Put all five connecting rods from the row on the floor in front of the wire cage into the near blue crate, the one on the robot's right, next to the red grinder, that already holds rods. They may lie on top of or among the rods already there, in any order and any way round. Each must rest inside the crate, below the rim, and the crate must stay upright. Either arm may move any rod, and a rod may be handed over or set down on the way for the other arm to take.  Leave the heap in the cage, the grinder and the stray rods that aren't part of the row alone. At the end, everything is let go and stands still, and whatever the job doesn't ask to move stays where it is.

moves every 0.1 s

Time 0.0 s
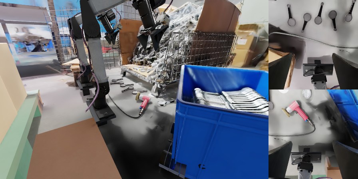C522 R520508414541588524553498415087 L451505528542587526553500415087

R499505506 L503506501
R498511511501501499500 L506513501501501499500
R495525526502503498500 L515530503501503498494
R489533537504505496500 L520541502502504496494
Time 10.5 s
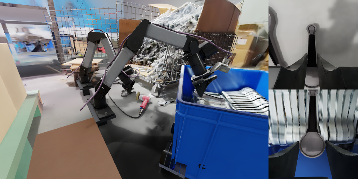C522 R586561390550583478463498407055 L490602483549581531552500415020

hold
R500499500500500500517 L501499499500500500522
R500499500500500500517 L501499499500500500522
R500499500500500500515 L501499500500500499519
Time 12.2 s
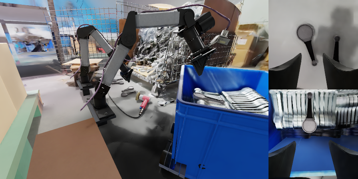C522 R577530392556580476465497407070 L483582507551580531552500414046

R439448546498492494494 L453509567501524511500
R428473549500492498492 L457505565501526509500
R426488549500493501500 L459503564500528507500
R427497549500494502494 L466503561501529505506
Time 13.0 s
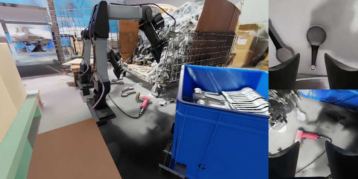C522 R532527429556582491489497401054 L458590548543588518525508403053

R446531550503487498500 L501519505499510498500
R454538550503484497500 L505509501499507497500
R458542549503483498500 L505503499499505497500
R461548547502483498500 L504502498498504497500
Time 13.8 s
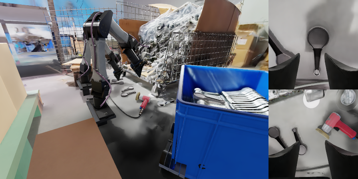C522 R508558465557580521528505404054 L458593549545588515519508402053

R461563546498480502500 L501501499
R464560540498480501500
R468557534498480501500
R475552520496486501500
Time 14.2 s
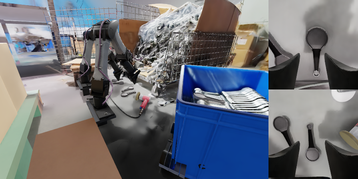C522 R497579483550579535547508412054 L459593549547587514517506402053

R481547511495491501500
R487535504496495501500
R491525500497497500500
R493513498
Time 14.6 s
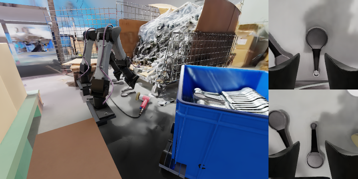C522 R494590485548580535551507414054 L459593549547587514517506402053

R494507498
R495505498
R495504498
R495504498
R495504498
R496504498
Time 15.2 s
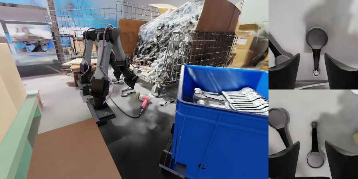C522 R493591485548581535552506415054 L459593549547587514517506402053

R498503498
R500501498
hold
hold
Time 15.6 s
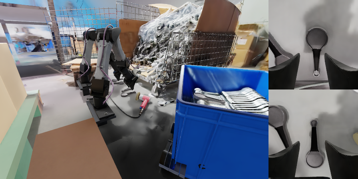C522 R493592485547581534553505415054 L459593549547587514517506402053

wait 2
R496509502498499500500 L496508500498500502500
R491518505495498501500 L491517499496500504500
R491526500493498502500 L488524495494501505500
R495525498493499502500 L488525490493501506500
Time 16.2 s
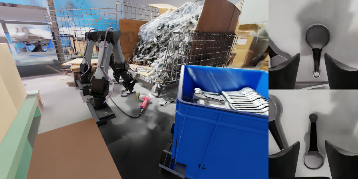C522 R490600483546584529555499416054 L456599549543589510518502402053

R500515500496501501500 L492519490495502504500
R501509503498501501500 L495513492496502503500
R502501506 L497507494498501502500
R503497508 L498504496
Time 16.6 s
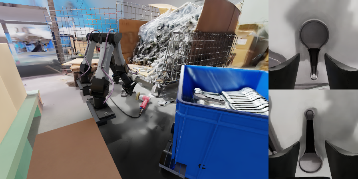C522 R489604481545586526555497416054 L455603547541591507518499402053

R503497508 L499501497
R502497508 L499501497
R502497508 L499501497
R502497507 L499501497
R502497506 L499501497
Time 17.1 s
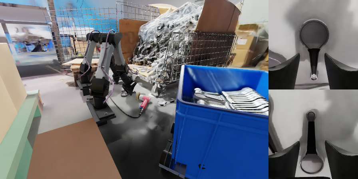C522 R489604482545586526555497416054 L455603547541591507518499402053

R502497504 L499501497
R501498503 L499501497
L499501497
L499501498
L499501498
L499501498
L499501498
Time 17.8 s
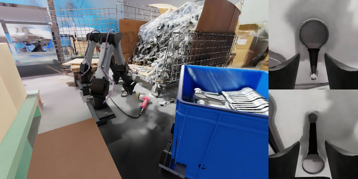C522 R490603483545585526554497416054 L454603547540591506518499402053

L499501499
L499501499
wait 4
R500500500500500500460 L499501499499500500460
R500500500500500500460 L499501499499500500460
R500500500500500500463 L500501499500500500463
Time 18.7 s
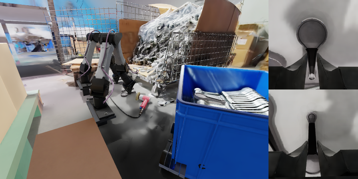C522 R490603483545585526554497416020 L454603546540591506517499402020

R500500500500500500480 L501500499500500500480
R500500500500500500481 L500500500500500500480
R500500500500500500481 L500500500500500500480
R501490504503500499490 L503492504502500498490
R502480509506500499490 L506484508505500496490
R503467508504500499490 L506470505503500497490
R503453506503500499490 L507458502502500498490
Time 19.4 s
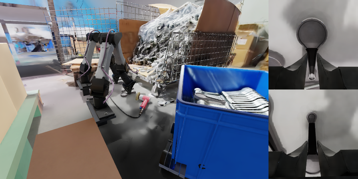C522 R489602481544587523554495416020 L453602544538592503518496402020

R510430502504502499490 L516446490503498498490
R517413498506504499490 L528440483505496496490
R527409484507511498490 L535452466505492495490
R535414474508517497490 L535467457505487495490
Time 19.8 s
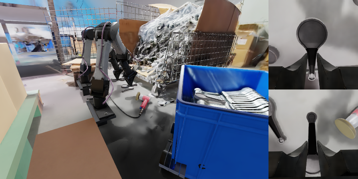C522 R493580475544588517549493413020 L460589535538592505517498401020

R537421464508519497490 L528483446502484497490
R538425460507520496490 L522491441500482498490
R539425458507519495490 L523491443501481498490
R539424458507519494490 L525489445502480497490
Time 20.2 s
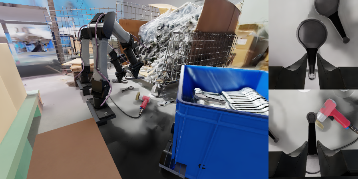C522 R504559459546588507529493405020 L467589513535593508524499403020

R539424456507519494490 L526488446502479496490
R538425455506519494490 L526488446502479495490
R540427454505519494490 L527488447502479495490
R541430453505519494490 L530488447502479495490
